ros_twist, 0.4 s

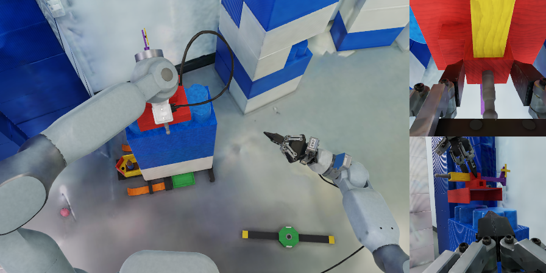R 497 -229 581, 34 91 24, 93 -36 6, 0. L 572 93 667, 43 10 -90, -29 96 -3, 44. Camera 52 -42 1570, 40 0 -92, 4 -100 2

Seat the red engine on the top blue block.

right_twist: {linear: {x: 0.000, y: 0.000, z: 0.000}, angular: {x: 0.00, y: 0.00, z: 0.00}}
right_gripper: {position: 0.000}
left_twist: {linear: {x: 0.026, y: -0.022, z: -0.012}, angular: {x: 0.03, y: 0.01, z: -0.04}}
left_gripper: {position: 0.030}
